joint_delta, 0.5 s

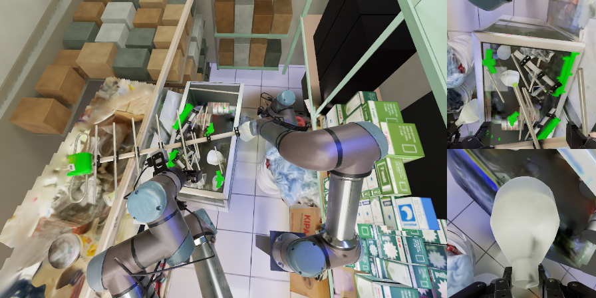R joints -74 -132 -97 -29 102 68, 691 -148 198, 14 25 -96, 75 60 27, 34. L joints -60 -26 -133 -85 77 27, 259 186 556, 50 2 -87, -1 100 2, 88. Camera 72 1 1226, 38 6 -92, 7 -100 -4

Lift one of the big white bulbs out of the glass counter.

R575589648097284620466
